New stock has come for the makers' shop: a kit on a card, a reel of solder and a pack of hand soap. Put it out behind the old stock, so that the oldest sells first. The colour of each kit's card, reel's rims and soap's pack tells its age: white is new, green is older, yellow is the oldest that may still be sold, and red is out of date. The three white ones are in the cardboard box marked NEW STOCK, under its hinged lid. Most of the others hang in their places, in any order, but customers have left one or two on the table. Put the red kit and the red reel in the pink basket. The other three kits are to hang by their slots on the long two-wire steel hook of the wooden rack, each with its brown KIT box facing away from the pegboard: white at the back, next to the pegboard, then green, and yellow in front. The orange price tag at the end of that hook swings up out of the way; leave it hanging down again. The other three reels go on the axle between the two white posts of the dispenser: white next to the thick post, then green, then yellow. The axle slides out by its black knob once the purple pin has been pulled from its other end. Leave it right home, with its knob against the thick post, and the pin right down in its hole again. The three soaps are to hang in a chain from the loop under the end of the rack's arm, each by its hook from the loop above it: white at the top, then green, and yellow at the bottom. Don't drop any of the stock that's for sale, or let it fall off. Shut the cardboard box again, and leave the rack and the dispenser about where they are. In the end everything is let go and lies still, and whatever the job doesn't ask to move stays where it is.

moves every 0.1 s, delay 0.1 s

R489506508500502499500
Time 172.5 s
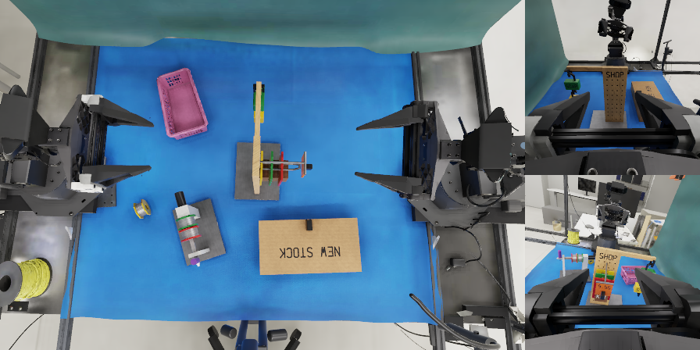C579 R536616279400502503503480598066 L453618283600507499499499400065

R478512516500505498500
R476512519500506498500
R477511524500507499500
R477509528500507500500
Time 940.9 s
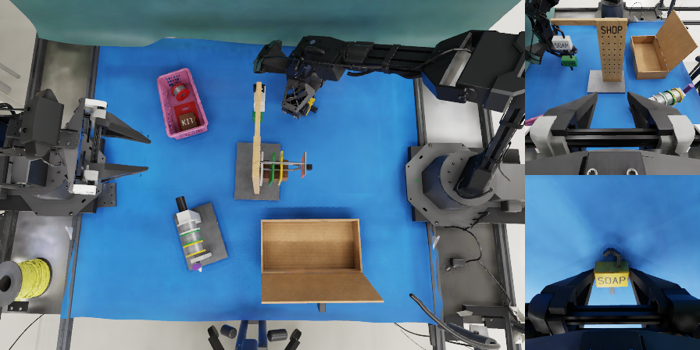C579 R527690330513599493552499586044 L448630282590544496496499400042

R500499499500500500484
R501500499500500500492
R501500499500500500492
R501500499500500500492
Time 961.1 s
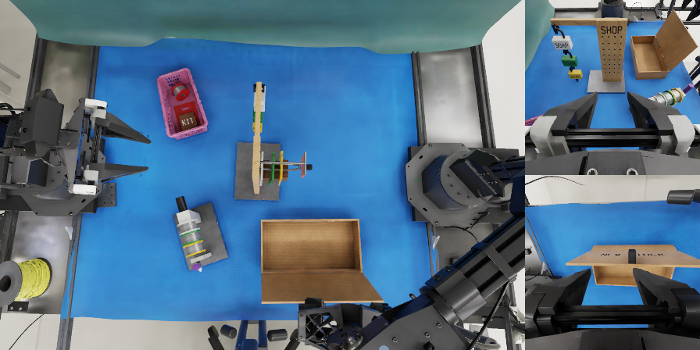C579 R534645214514599502401514505060 L448630282590544496496499400042

R504499492500496498500
R503499492499496498500
R503499492499497498500
R501498493
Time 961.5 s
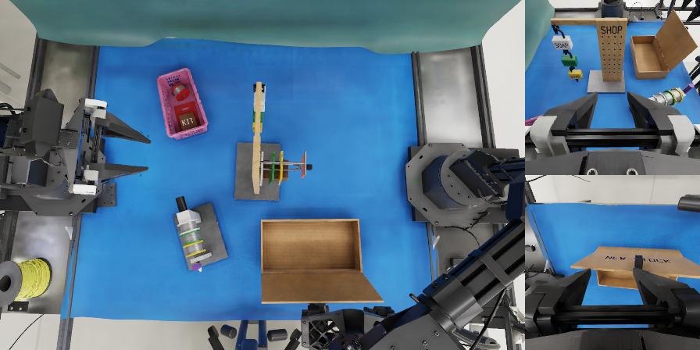C579 R536646212518598503402518501060 L448630282590544496496499400042

R499496495
R498495496
R497495496
R497495496
R497495496
R497495497
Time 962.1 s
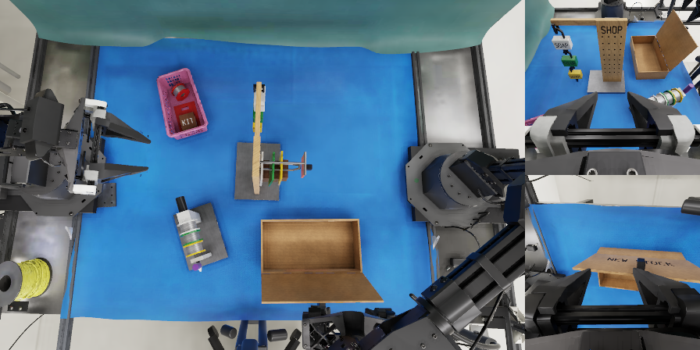C579 R537647212518598504402518501060 L448630282590544496496499400042

R498495497
R497496497
R497496497
R498495497
R498495497
R498495497
R498495497
R498495497
R497496497
R498498498
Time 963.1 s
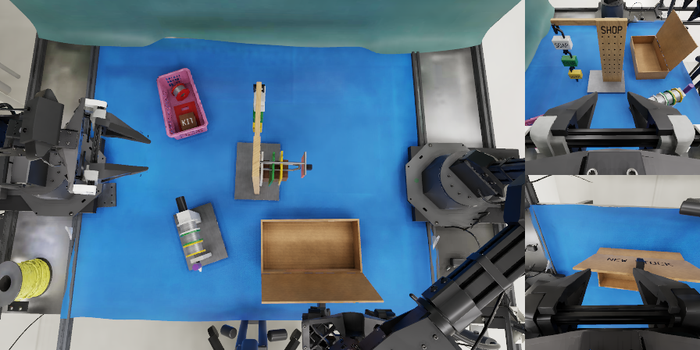C579 R536646211518598503402518501060 L448630282590544496496499400042

R499498499
hold
hold
R499512497498500500460
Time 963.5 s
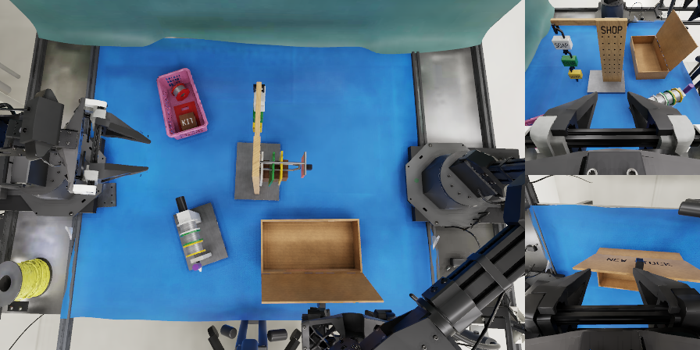C579 R536646211518598503402518501060 L448630282590544496496499400042

R499524494496501500460
R501533501498501499461
R501534509500501499480
R501521524501501499493
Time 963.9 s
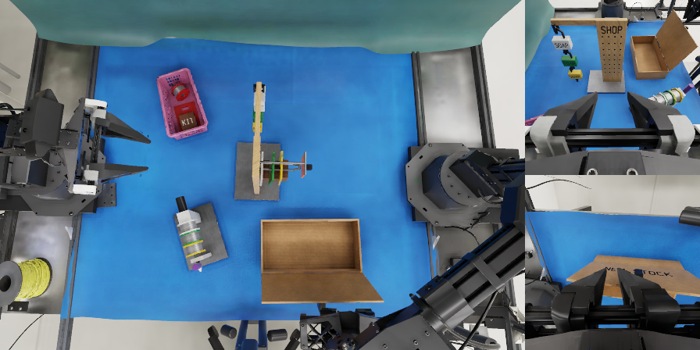C579 R536654210517599500401517499006 L448630282590544496496499400042

R500509535
R499499544
R499494545
R499498546
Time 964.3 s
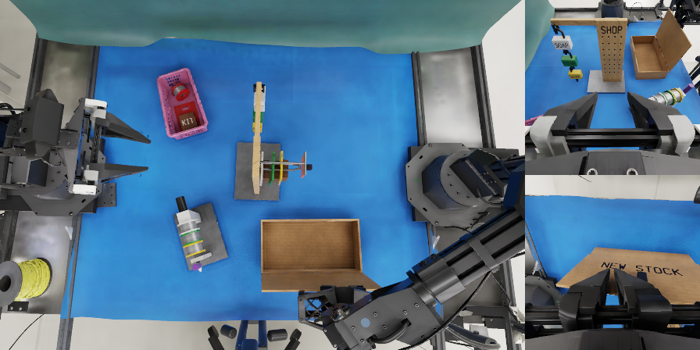C579 R536656221518598500402518499005 L448630282590544496496499400042

R500502545
R500508544
R500513543
R500519540
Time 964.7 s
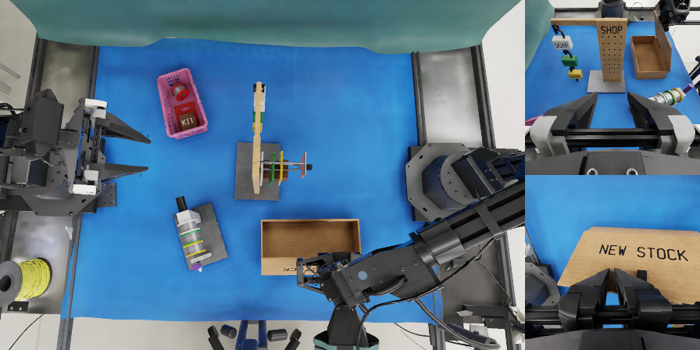C579 R536658235518598500402518499005 L448630282590544496496499400042

R500523538
R501525531
R502524526
R502522520
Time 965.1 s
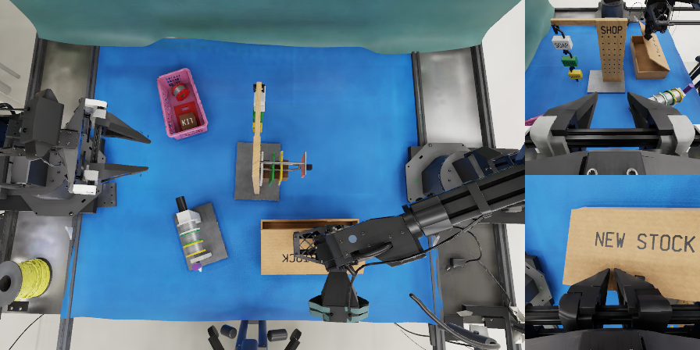C579 R536666245517598499402517500005 L448630282590544496496499400042

R503515514
R503514511
R503516510
R503517510
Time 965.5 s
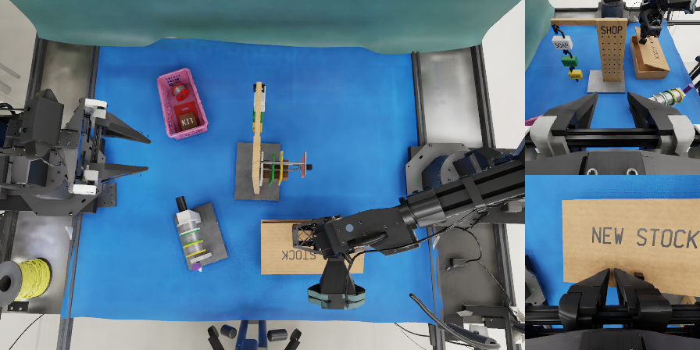C579 R535670247516599499401516500005 L448630282590544496496499400042

R504515510
R504514509
R504514509
R503514509
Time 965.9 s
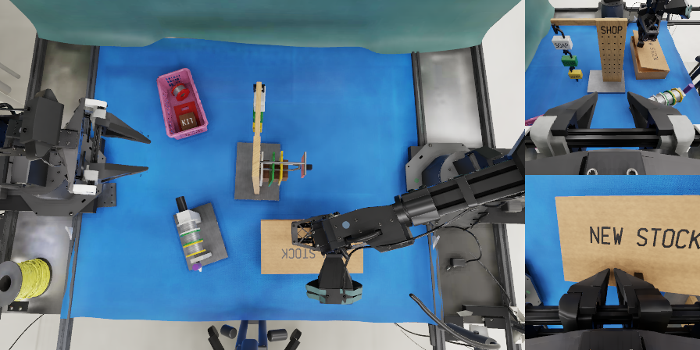C579 R535673248516599499401516500005 L448630282590544496496499400042

R504513509
R504510508
R505507507
R504506506
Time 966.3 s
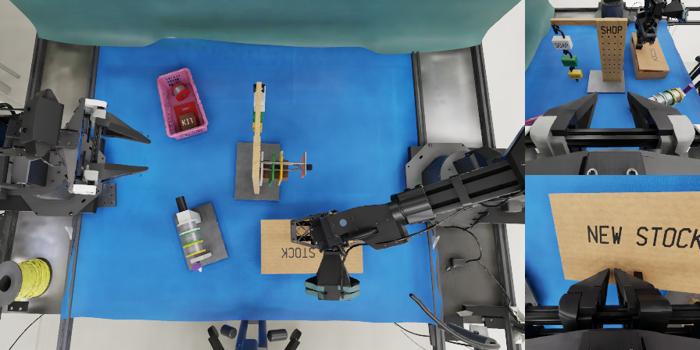C579 R535675249516599499401516500005 L448630282590544496496499400042

R505506505
R504506505
R504505505
R504506506
R504505505
R504505506
R504506506
R504505506
R504505506
R504505505
R504505505
R504505505
R504505506
R504505506
R504504504
R503504504
R503504504
R503504504
R503504504
R503504503
R503503504
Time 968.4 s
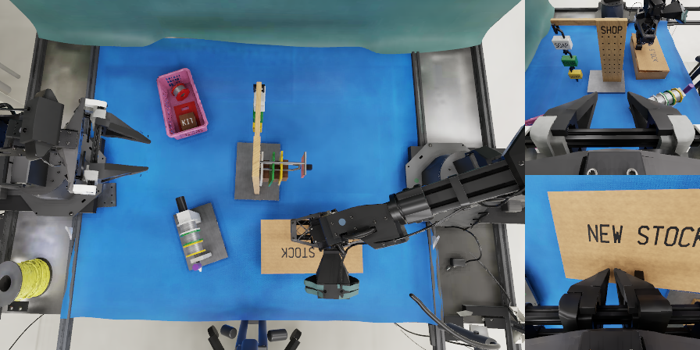C579 R536676250517599500401517500005 L448630282590544496496499400042

R503502503
R503505503
R502508502
R502508502
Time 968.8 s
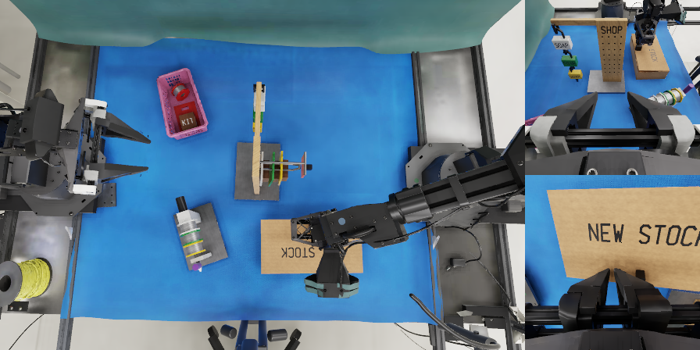C579 R536676250517599500401517500005 L448630282590544496496499400042

R502509502
R502510502
R502509502
R500500500500500500500
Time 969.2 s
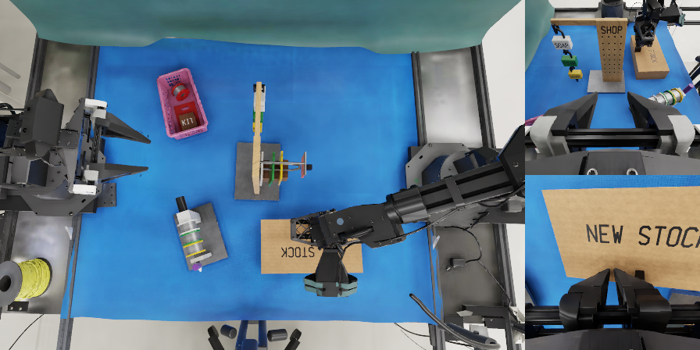C579 R536678250517599500401517500004 L448630282590544496496499400042

R500500500
R501500501
R502499501
R501498501
R501498500
R501496500
R500496500
R500496500
R499496499
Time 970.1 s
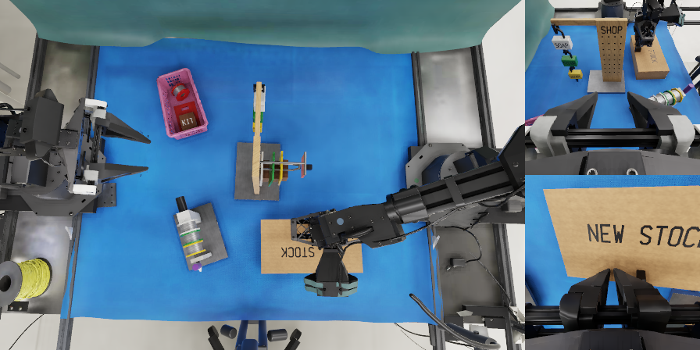C579 R536678250518598500402518500004 L448630282590544496496499400042

R498496500
R499496499
R499482499500500501540
R498468499500500501540
R497457498498504504534
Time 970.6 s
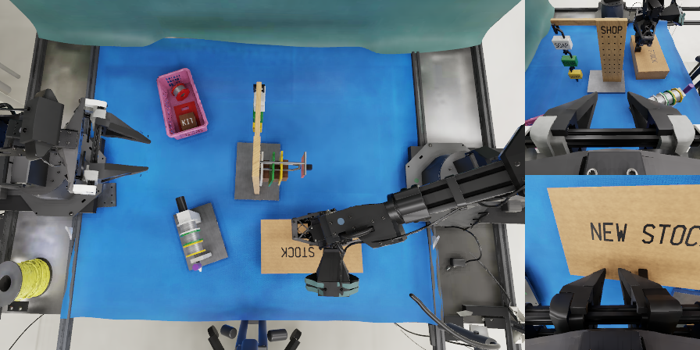C579 R537674251519598501402519500036 L448630282590544496496499400042

R496454497497508508514
R497462496495513511505
R496470496493516513500
R498477496493518514500
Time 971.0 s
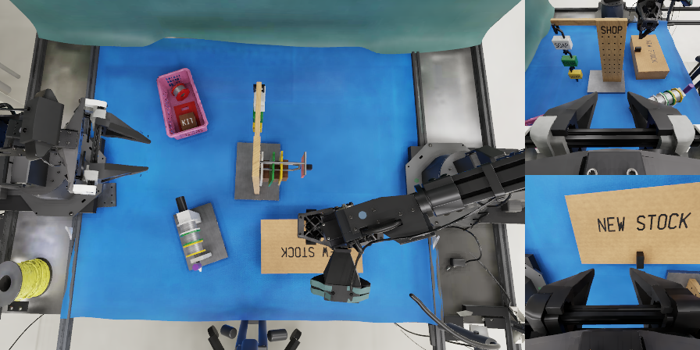C579 R536662249509599494401509511050 L448630282590544496496499400042

R500481498492518514500
R500482498492518514500
R500482499492518513500
R500482501492518513500
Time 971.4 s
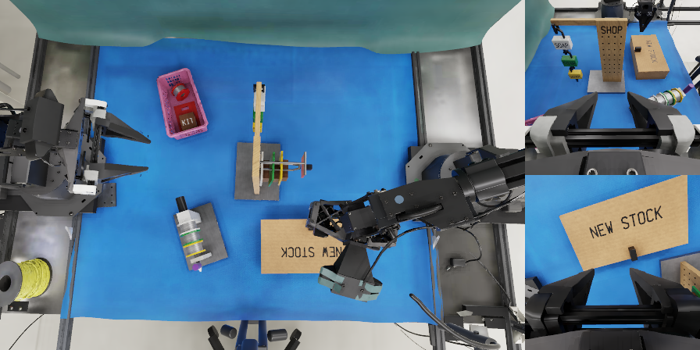C579 R536656249490599486405495532050 L448630282590544496496499400042

R501482501492518513500
R501483503491518513500
R500483504491518513500
R499484506491518512500
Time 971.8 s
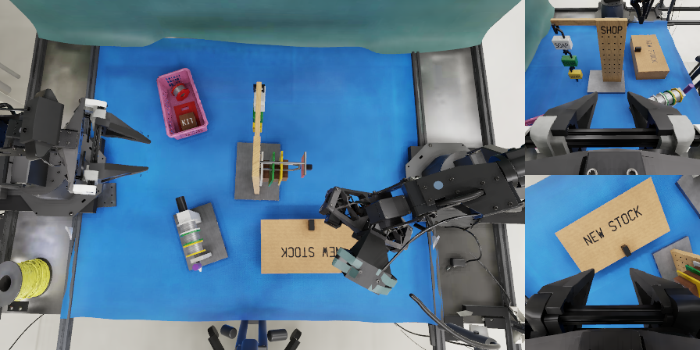C579 R537650249472594481416485552050 L448630282590544496496499400042

R499484507490518512500
R500485509490518512500
R499484510490518513500
R499485511490518513500
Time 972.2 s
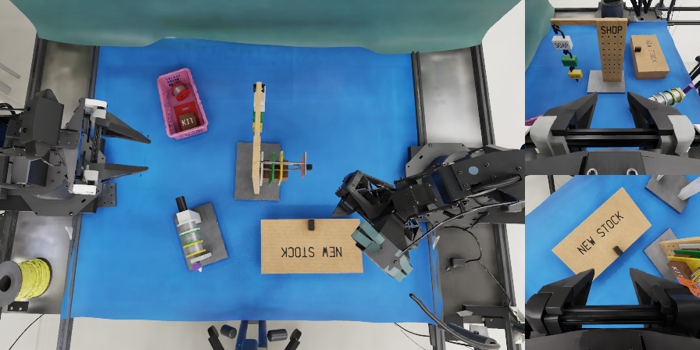C579 R537644252454586478431481570050 L448630282590544496496499400042

R500486513490517513500
R500486515490517512500
R500487515490517512500
R500487516489517512500
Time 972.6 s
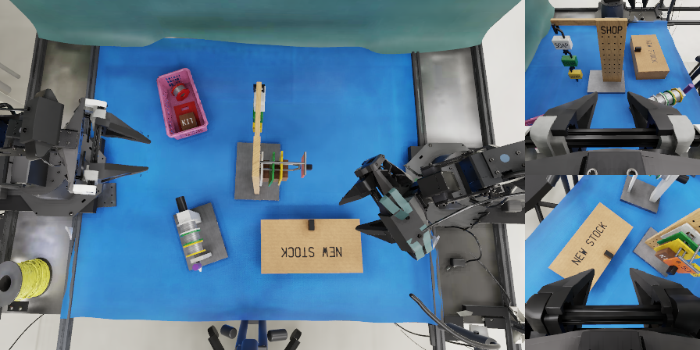C579 R538639256437575479450481584050 L448630282590544496496499400042

R500488517489516513500
R501488519489516513500
R501489520489516513500
R502490520490515512500
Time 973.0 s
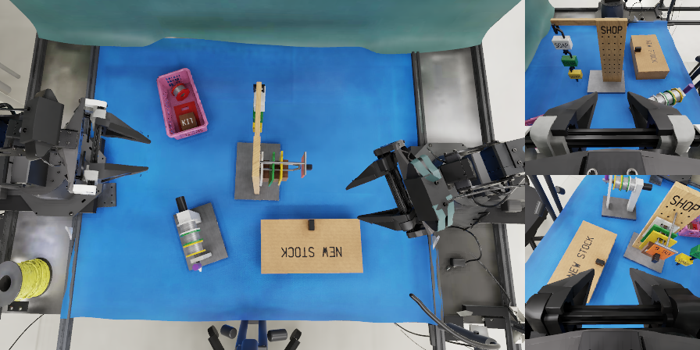C579 R539634262423561483469487594050 L448630282590544496496499400042

R501492517491513510500
R501494514492511508500
R500497509495506505500
R499498508497505504500
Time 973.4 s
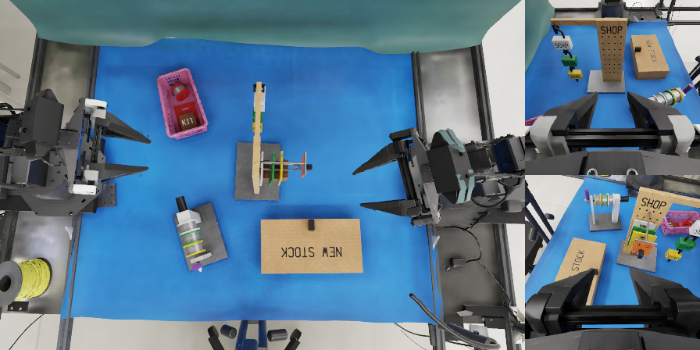C579 R540631267415551488482493598050 L448630282590544496496499400042

R499500508496505503500
R500499508496506504500
R500499509495506504500
R500498508496506504500
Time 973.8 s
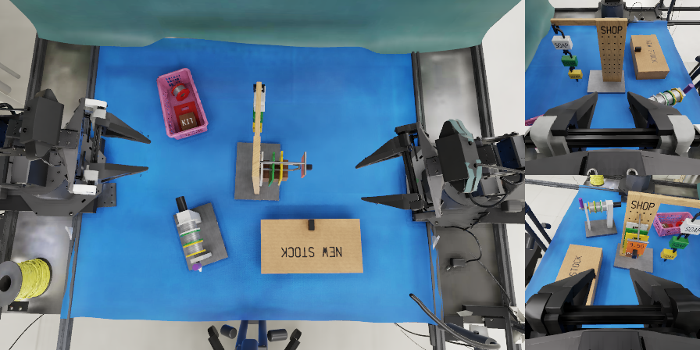C579 R541630269412546491488497599050 L448630282590544496496499400042

R499498507496505503500
R498499504498503502500
R498500502
R497502502
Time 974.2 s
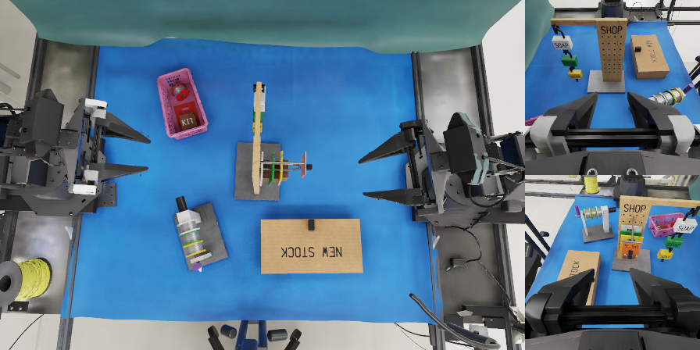C579 R541629271410543493492499600050 L448630282590544496496499400042

R497501501
R497502501
R497502500
R497502500
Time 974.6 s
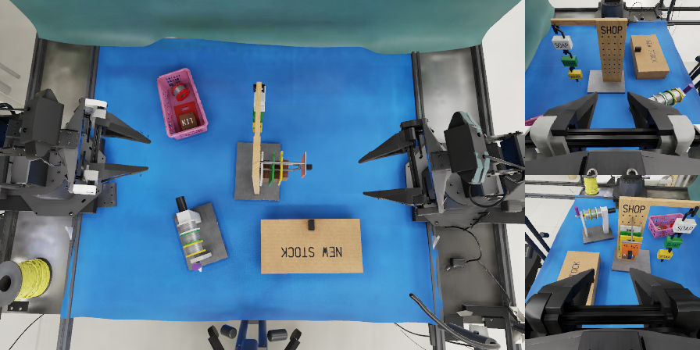C579 R541629271410543493492499600050 L448630282590544496496499400042

R498502500
R498502500
R497502500
R497502500
R497502500
R497501500
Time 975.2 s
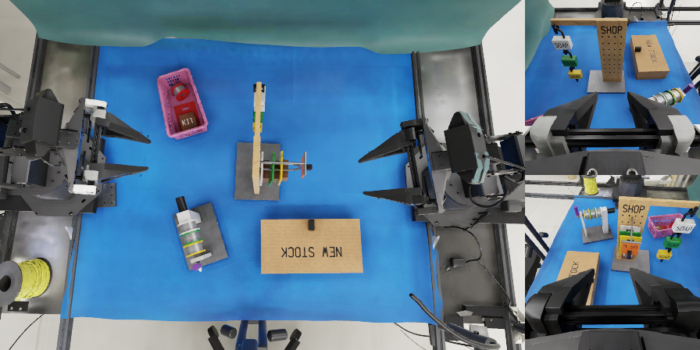C579 R541629271410543493492499600050 L448630282590544496496499400042

R498502500
R497501501
R497502500
R497502500
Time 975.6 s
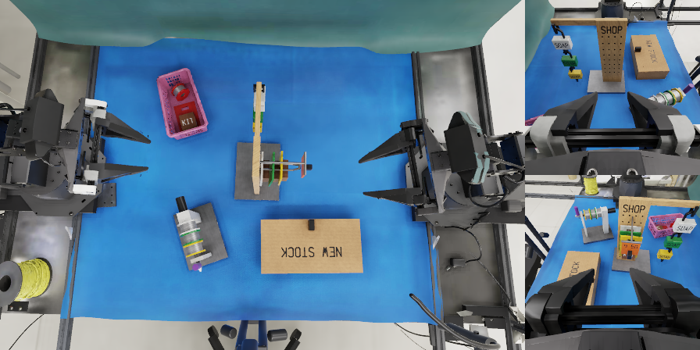C579 R541629271410543493492499600050 L448630282590544496496499400042

R498502500
R497501500
R497502500
R497502500
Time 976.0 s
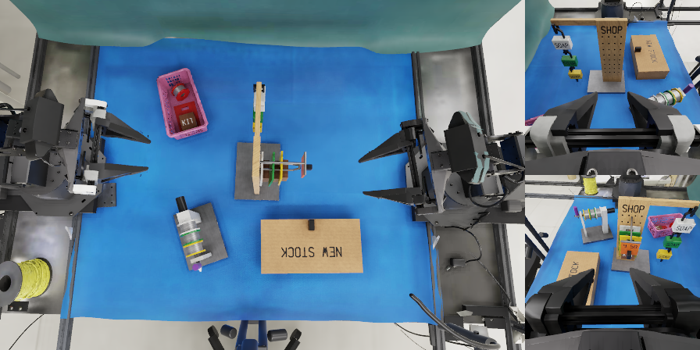C579 R541629271410543493492499600050 L448630282590544496496499400042

R497501500
R497501500
R498501500
R497501500
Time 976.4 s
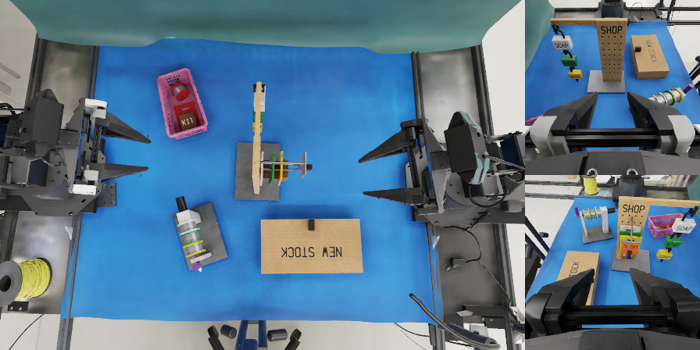C579 R541629271410543494492499600050 L448630282590544496496499400042

R497502500
R497502500
R497501500
R498502500
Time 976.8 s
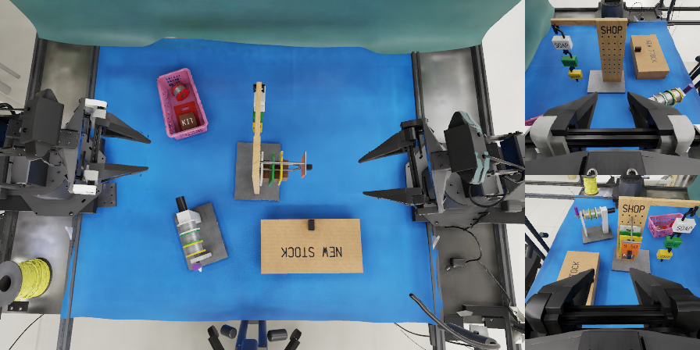C579 R541629271410543493492499600050 L448630282590544496496499400042

R497501500
R497502500
R497502501
R498501500
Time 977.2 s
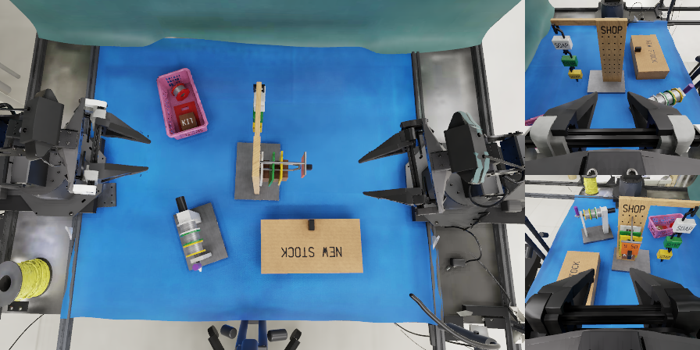C579 R541629271410543493492499600050 L448630282590544496496499400042

R498501500
R497502500
R497502500
R497502500
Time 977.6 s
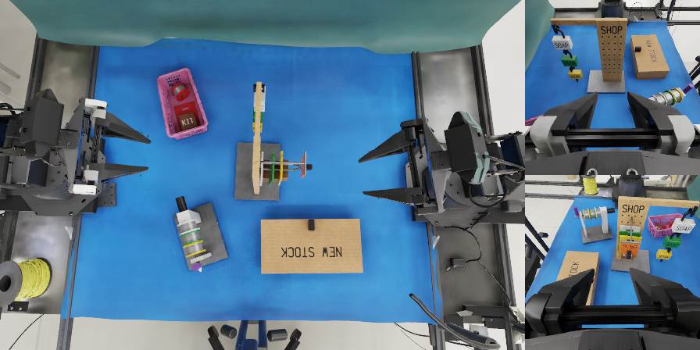C579 R541629272410543494492499600050 L448630282590544496496499400042

done
